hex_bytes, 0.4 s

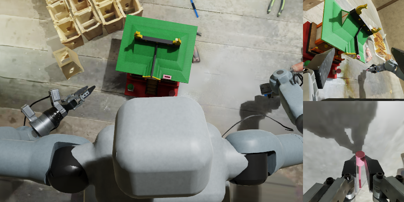R 639 1519 306, 42 90 7, -14 -1 99, 12. L -226 1168 250, 68 27 68, 50 -85 -17, 79. Camera 1544, 0 99 17, 100 0 0

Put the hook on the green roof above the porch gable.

9398884547D89CA878FFF80080080080080080036C
